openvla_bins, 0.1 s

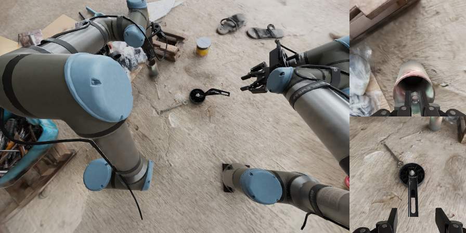R 322 -155 612, -60 12 79, 21 -93 30, 55. L -149 -347 793, 2 31 95, 59 76 -26, 14. Camera 770, -3 -31 -95

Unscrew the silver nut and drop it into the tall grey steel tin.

128 128 128 128 128 128 160 128 128 128 128 130 128 94
